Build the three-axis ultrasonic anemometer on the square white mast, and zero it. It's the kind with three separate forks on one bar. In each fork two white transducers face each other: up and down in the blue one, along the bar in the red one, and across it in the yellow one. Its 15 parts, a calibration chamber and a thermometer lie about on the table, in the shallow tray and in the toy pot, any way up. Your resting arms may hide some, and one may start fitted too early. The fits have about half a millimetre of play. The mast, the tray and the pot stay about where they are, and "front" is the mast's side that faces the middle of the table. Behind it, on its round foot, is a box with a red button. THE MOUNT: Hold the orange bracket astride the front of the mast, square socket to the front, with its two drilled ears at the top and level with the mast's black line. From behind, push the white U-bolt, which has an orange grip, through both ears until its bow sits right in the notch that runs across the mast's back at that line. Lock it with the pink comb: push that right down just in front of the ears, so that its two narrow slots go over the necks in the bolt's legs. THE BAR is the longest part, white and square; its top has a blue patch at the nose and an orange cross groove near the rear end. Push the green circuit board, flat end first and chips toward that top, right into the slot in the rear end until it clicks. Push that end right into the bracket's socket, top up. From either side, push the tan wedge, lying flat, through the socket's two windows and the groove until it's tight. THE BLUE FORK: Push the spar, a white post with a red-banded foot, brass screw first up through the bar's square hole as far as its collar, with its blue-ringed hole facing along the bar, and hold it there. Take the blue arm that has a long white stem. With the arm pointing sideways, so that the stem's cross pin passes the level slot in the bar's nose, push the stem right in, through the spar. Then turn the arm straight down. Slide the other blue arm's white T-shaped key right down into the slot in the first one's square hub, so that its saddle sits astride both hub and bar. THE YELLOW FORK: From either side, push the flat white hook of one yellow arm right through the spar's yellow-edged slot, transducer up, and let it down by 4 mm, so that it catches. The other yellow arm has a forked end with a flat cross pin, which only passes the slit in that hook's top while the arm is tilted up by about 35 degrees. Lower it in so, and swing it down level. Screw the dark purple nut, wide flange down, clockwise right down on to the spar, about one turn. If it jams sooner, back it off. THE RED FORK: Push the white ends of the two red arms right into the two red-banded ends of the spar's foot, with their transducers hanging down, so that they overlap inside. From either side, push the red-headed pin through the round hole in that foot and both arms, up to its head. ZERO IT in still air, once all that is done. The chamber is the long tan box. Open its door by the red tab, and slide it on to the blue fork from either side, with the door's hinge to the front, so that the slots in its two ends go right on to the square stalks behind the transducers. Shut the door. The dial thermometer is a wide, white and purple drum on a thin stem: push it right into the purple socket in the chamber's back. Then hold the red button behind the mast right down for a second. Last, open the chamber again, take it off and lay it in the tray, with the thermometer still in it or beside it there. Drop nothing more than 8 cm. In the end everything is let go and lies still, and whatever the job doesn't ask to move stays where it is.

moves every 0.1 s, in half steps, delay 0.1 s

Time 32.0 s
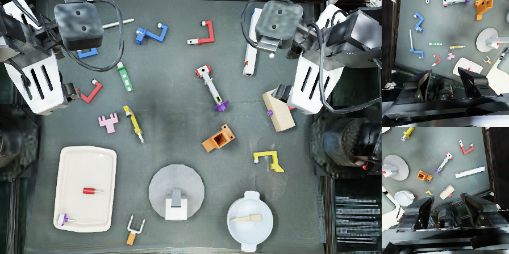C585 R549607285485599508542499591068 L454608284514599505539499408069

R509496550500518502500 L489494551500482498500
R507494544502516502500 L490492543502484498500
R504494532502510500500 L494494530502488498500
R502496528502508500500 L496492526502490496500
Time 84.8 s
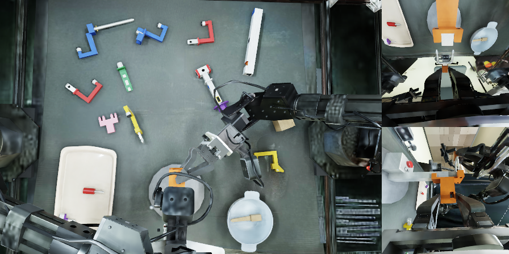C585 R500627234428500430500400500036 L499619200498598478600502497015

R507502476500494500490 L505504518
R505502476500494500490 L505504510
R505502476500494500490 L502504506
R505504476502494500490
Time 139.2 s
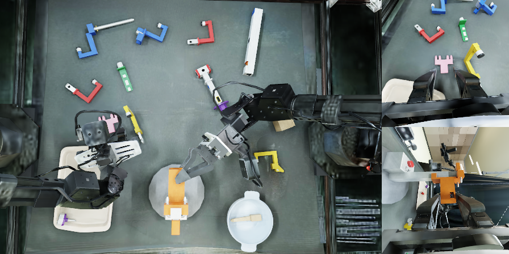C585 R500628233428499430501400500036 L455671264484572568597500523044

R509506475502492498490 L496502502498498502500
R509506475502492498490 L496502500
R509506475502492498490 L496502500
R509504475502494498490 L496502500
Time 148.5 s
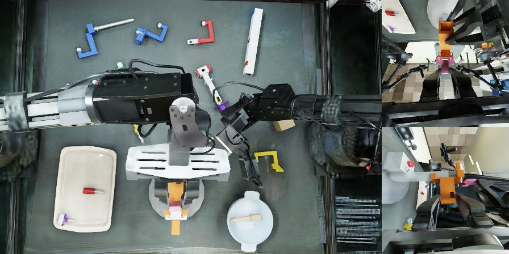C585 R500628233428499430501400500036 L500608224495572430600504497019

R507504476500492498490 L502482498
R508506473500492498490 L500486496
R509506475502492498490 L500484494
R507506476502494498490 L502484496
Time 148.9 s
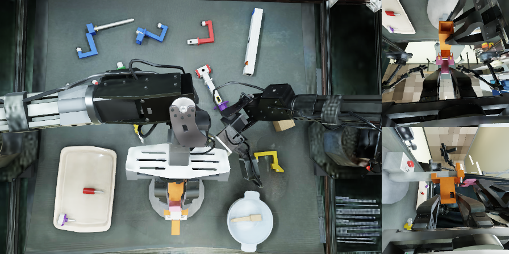C585 R500628233428499430501400500036 L500608224495572430600504497019

R508506473502492498490 L502482496500500494490
R509504475500492498490 L502482496500500494490
R507506476502494498490 L500482496
R507506476502494498490 L502482496
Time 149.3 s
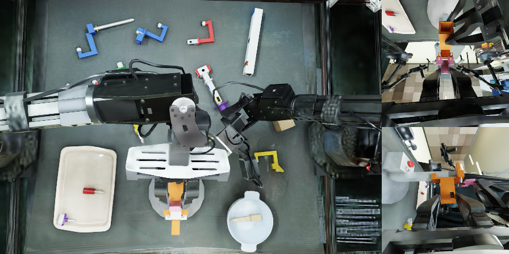C585 R500628233428499430501400500036 L500608224495572430600504497019

R508506473502492498490 L502482496500502494490
R507504476502492498490 L502482496
R509504475500492498490 L502482496500500494490
R507506476502494498490 L504482496500500494490
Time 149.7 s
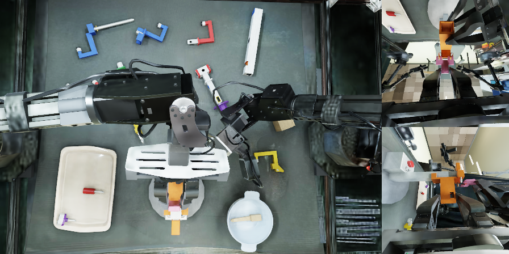C585 R500628233428499430501400500036 L499608224495572430600504497019

R507506476500494498490 L504482496500500494490
R509506475502492498490 L504482496500500494490
R509506475502492498490 L504482496500500494490
R507506476502494498490 L504484496500500494490
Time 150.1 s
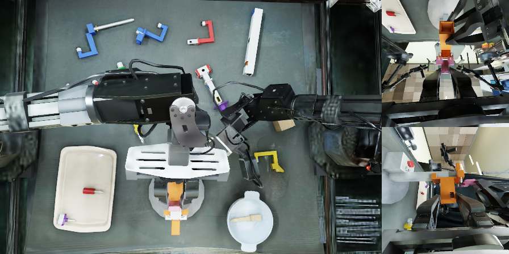C585 R500628233428499430501400500036 L499608224495572430600504497019

R507506476500494498490 L504482496500500494490
R508506473502492498490 L504482496500500494490
R507506476500494498490 L504482496500500494490
R507506476502494498490 L502482496500500494490
R507504476502492498490 L504482496500500494490
R508506473502492498490 L504482496500500494490
R507506476502494498490 L504482496500500494490
R507506476502494498490 L504482496500500494490
R509504475500492498490 L504482496500500494490
R507504476500492498490 L504482496500500494490
R507506476502494498490 L504482496500500494490
R507506476502494498490 L504482496500500494490
R509506475502492498490 L504482496500500494490
R508506473500492498490 L504482496500500494490
R507506476502494498490 L506480494498500492490
R509506475502492498490 L508476492495500490490
R508506473500492498490 L508474492493500490490
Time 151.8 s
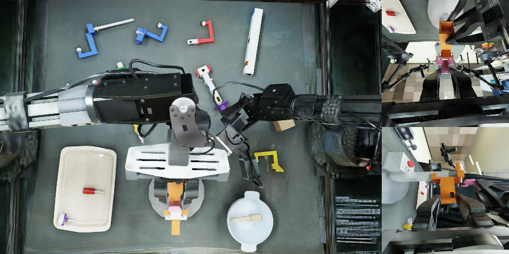C585 R500628233428499430501400500036 L499608224495571430600504496019

R507506476502494498490 L508474492493500490490
R509506475502492498490 L508476494495500490490
R509504475500492498490 L506480494498500492490
R507506476502494498490 L504482494498500494490
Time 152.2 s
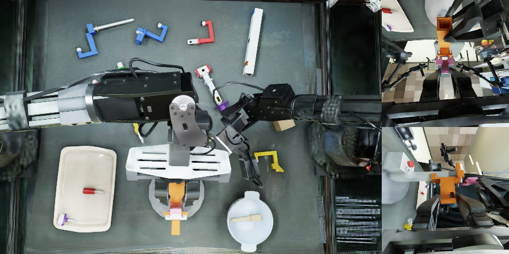C585 R500628233428499430501400500036 L500607224496569428600502496019

R507506476502494498490 L504482496500500494490
R507506476502494498490 L504482496
R508506473500492498490 L502482496500500494490
R509506475500492498490 L504482496500500494490
R507506476502494498490 L504482496500500494490
R507506476502494498490 L504482496500500494490
R508506473502492498490 L504482496500500494490
R508506473502492498490 L504484496
R509504475500492498490 L502484496
R507506476502494498490 L504482494500500494490
R507506476500494498490 L504484494502500494490
R507504476502492498490 L504484494504500494490
R507504476502494498490 L504484492506502494490
R509506475502494498490 L505482490506502494490
R509506475502492498490 L505482490504502494490
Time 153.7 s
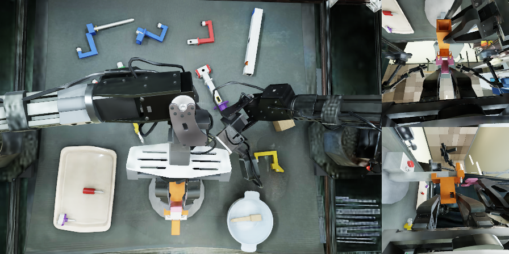C585 R500628233428499430501400500036 L500607224497571430600501496019

R508506473500492498490 L503484486
R509504475500492498490 L501484486
R509506475502492498490 L501486488
R507506476502494498490 L501488488
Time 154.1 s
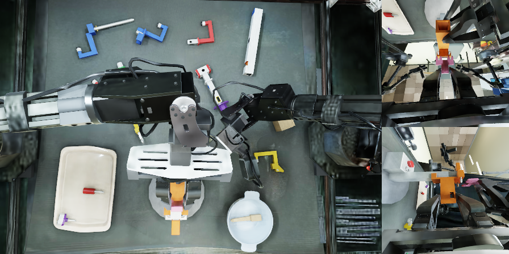C585 R500628233428499430501400500036 L501607225497572431600501496019

R507506476502494498490 L503492488
R509504475500492498490 L501492486
R508506473500492498490 L501494486
R509506475502492498490 L499498486
R507506476502494498490 L499496488
R509504475500492498490 L499494488
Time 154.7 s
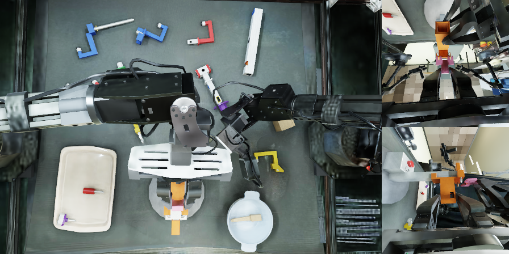C585 R500628233428499430501400500036 L501608225497572431600501496019

R508506473500492498490 L499494490
R507506476502494498490 L499492490
R507506476502494498490 L499490490
R509504475500492498490 L501488490
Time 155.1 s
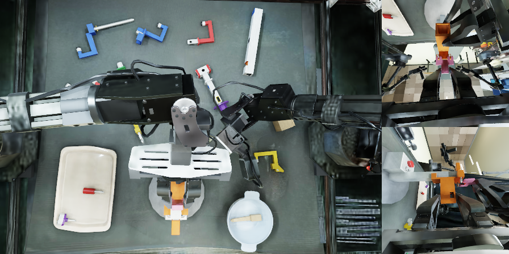C585 R500628233428499430501400500036 L501609225497572431600501496019

R508506473502492498490 L501488490
R507506476502494498490 L499488488
R509504475500492498490 L499488490
R507506476502492498490 L499488490
R507506476502494498490 L499488490
R507506476502494498490 L499488490
R509504475500492498490 L499486490
R508506473500492498490 L500488492
R509506475502492498490 L499488490
R509504475500492498490 L499488490
R507506476502494498490 L499482490
R507506476502494498490 L500478492
R509504475500492498490 L502474492
R509506475500492498490 L504470494500500494490
R507506476502494498490 L506472494500500494490
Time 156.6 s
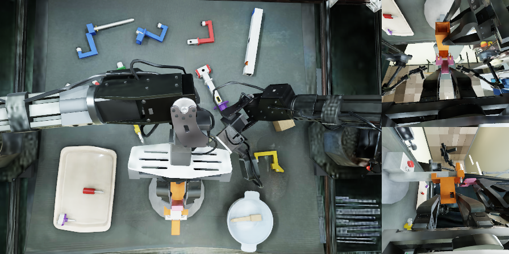C585 R500628233428499430501400500036 L501608225497572431600500496019

R507506476502494498490 L506472496500500494490
R508506473500492498490 L504476496
R508506473502492498490 L502482496
R507506476502494498490 L504484496
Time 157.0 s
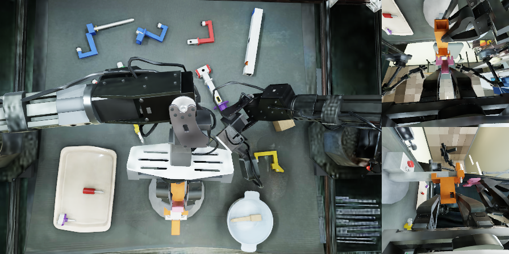C585 R500628233428499430501400500036 L501606225498572431600499496019

R509504475500492498490 L504484496
R509506475502492498490 L504488494
R507506476502494498490 L504486494
R507506476502494498490 L504486496
R509504475500492498490 L504486496
R509506475500492498490 L504486496
R507506476502494498490 L504488494
R507506476502494498490 L504488496
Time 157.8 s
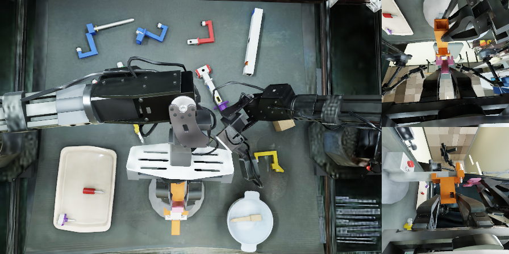C585 R500628233428499430501400500036 L501606225498572431600499496019

R507504476500492498490 L502490496
R508506473502492498490 L502492496
R507506476502494498490 L502492496
R507504476502494498490 L502490496
R509506475502492498490 L502490496
R509506475500492498490 L502490496
R509504475500492498490 L500492496
R507506476502494498490 L502492496
R509504475502492498490 L500492496
R509506475502494498490 L502494496
R509504475500492498490 L500492496
R508506473500492498490 L500492496
R507506478502494498490 L500492496
R507506476502494498490 L500492496
R507506476502494498490 L500492496
R507504476500492498490 L500492496
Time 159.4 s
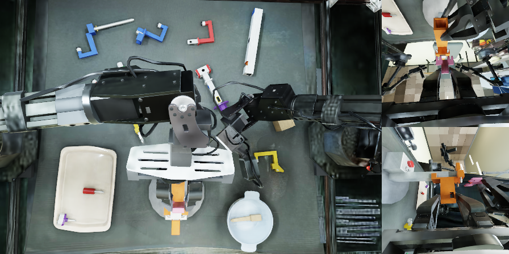C585 R500628233428499430501400500036 L501605224498572431600498496019

R509504475500492498490 L500492496
R507506476502494498490 L500492496
R507506476502494498490 L500494496
R508506473502492498490 L500492496
